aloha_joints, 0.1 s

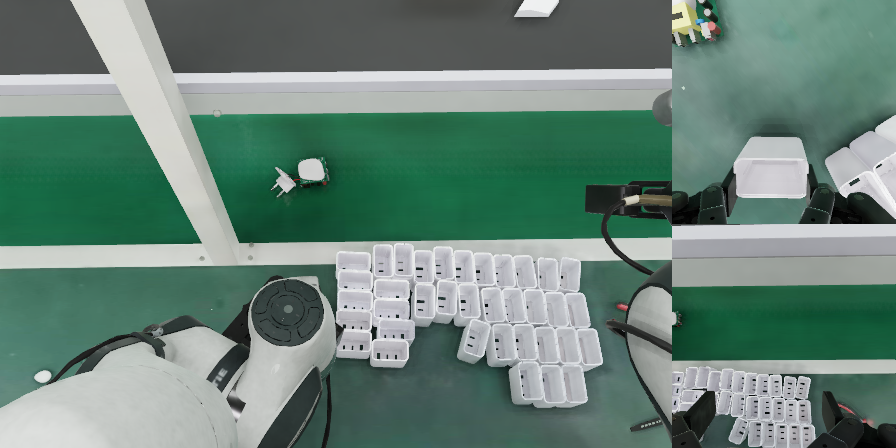R joints -2 -64 -10 -163 -6 126 -6, 345 -322 388, 47 0 -88, -2 -100 -1, 89. L joints -9 -8 -41 -171 -23 165 -80, 224 39 56, 1 -1 -100, 77 -63 1, 55. Camera 71 1 951, 41 -1 -91, -2 -100 0
[-0.163, -0.136, -0.723, -2.986, -0.396, 2.877, -1.400, 0.62, -0.039, -1.124, -0.175, -2.840, -0.101, 2.203, -0.108, 1.00]

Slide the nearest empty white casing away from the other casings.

[-0.111, -0.169, -0.729, -2.999, -0.412, 2.844, -1.586, 0.17, -0.039, -1.124, -0.175, -2.840, -0.101, 2.203, -0.108, 1.00]
